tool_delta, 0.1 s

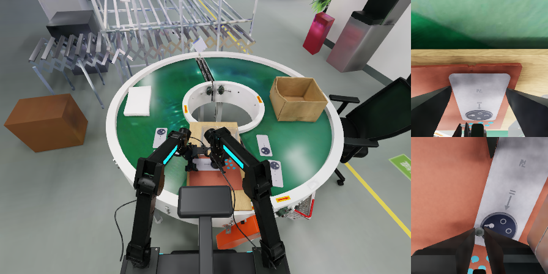R 75 833 503, 1 100 -1, -27 1 96, 12. L -25 851 532, 47 88 1, -2 -1 100, 74. Camera 922, 2 76 64, 100 -2 0

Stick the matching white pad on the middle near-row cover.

R500508500498500500488 L500500500500500500485
